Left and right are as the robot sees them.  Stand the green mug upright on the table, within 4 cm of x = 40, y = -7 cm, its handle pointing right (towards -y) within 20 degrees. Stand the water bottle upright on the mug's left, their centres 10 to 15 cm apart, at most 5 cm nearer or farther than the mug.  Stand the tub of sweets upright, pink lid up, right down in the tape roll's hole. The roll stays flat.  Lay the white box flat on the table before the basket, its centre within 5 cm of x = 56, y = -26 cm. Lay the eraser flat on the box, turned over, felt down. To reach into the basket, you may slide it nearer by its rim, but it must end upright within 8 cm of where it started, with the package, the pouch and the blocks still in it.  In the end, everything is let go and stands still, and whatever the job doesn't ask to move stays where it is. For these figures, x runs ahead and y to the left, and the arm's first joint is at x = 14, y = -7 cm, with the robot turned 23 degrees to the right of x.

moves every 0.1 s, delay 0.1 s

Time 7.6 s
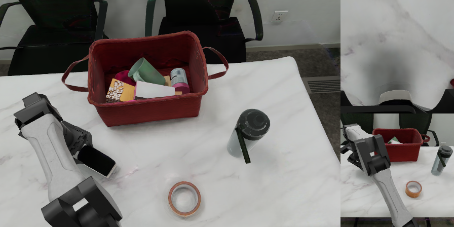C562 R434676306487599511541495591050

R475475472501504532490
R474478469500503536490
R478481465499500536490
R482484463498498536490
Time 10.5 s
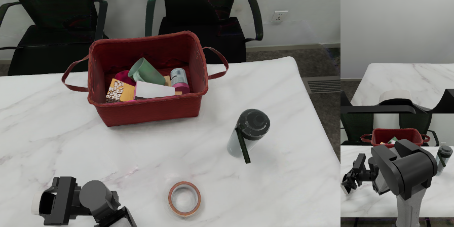C562 R415665270400503503503490599050

R507520490492499496490
R507520490492499496490
R507519490492499496490
R507519490492499496490
R507519490492500496490
R507519490493500496490
R507519490493500496490
R507519490493500496490
R507519491493500496490
R507519491493500496490
R505515493494500497490
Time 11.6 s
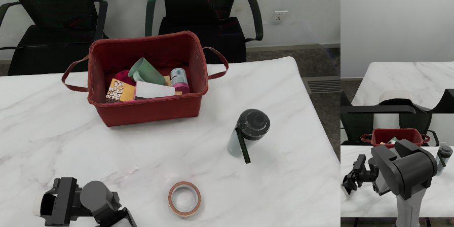C562 R416667268400504503502493600050

R504513494495500498490
R504513494495500498490
R504513494494500498490
R504513494495500497490
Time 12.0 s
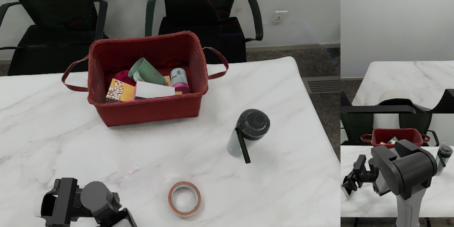C562 R416667268400504503502493600050

R504513494495500498490
R504512495495500498490
R504512495495500498490
R504512495495500498490
